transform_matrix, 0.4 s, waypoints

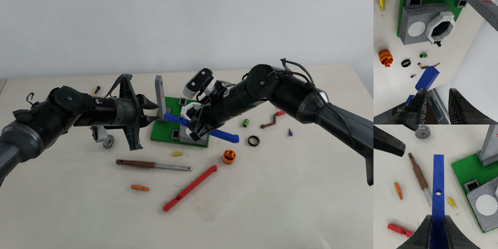R 340 -8 214, 19 57 -80, 82 -54 -19, 12. L 360 88 238, 44 -61 -66, 87 11 48, 23. Camera -2 27 714, 56 -3 -83, -5 -100 0
right matrix: 0.544 0.817 0.190 0.340 0.617 -0.543 0.570 -0.008 0.569 -0.193 -0.800 0.214; gripper: 0.012
left matrix: 0.220 0.872 0.437 0.360 0.782 0.110 -0.614 0.088 -0.584 0.477 -0.657 0.238; gripper: 0.023

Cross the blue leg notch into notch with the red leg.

right matrix: 0.231 0.940 0.251 0.350 0.810 -0.329 0.486 -0.004 0.540 0.090 -0.837 0.224; gripper: 0.000
left matrix: 0.235 0.862 0.449 0.362 0.773 0.114 -0.624 0.085 -0.589 0.493 -0.640 0.245; gripper: 0.024
